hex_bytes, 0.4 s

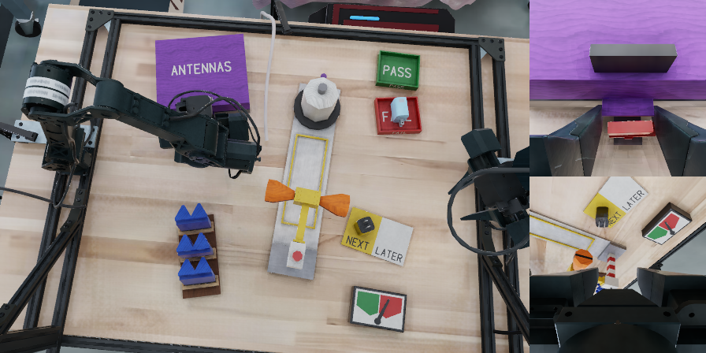R 328 724 151, -54 82 -20, 35 0 -94, 41. L -128 939 387, -6 73 68, 100 0 9, 40. Camera 964, 0 97 26, 100 0 0

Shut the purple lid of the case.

8008008008008008007948058068037FD7FE7F656B
